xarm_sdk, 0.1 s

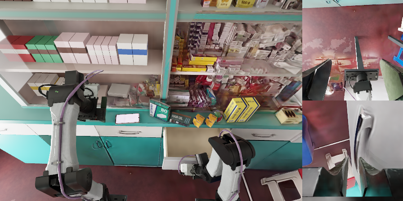R 210 -260 93, 38 1 -93, 93 -2 38, 19. L 276 314 510, 44 -2 -90, -2 -100 1, 87. Camera -100 46 1067, 67 3 -75, 4 -100 0
right.set_servo_cartesian([209.7, -259.8, 92.9, 157.8, -1.1, 89.5])
right.set_gripper_position(189)
left.set_servo_cartesian([276.1, 314.1, 510.2, 179.1, -26.1, -0.7])
left.set_gripper_position(850)

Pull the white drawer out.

right.set_servo_cartesian([194.4, -247.2, 135.0, 159.1, -0.8, 89.4])
right.set_gripper_position(182)
left.set_servo_cartesian([276.0, 314.0, 510.2, 179.1, -26.1, -0.7])
